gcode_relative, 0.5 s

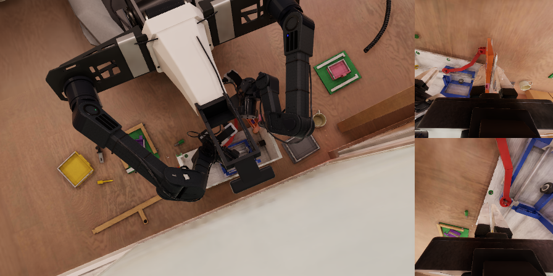R 173 -21 101, -13 10 -99, 97 24 -10, 5. L 78 152 153, 1 0 -100, -17 98 0, 17. Camera 328 -115 1494, -13 6 -99, 42 91 0

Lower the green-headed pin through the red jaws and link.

T1 G91 G1 X-4.7 Y-6.4 Z1.6 A-5.5 B-3.5 C-18.8 S10.2
T2 G91 G1 X0.0 Y0.0 Z0.0 A0.0 B0.0 C0.0 S3.5
